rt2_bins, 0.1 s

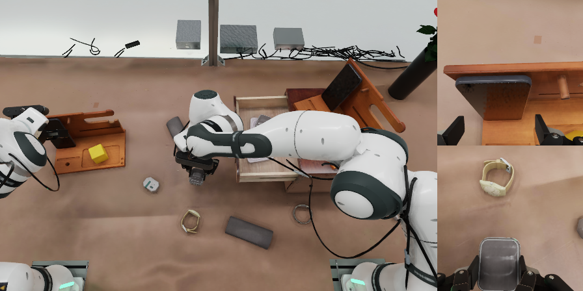R 370 59 61, -38 11 -92, 22 97 3, 52. L 507 592 126, 49 6 -87, 12 -99 0, 88. Camera 14 7 1021, 45 -3 -89, -1 -100 2

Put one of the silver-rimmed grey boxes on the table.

0 128 128 128 127 128 128 221 128 128 129 128 127 128 0
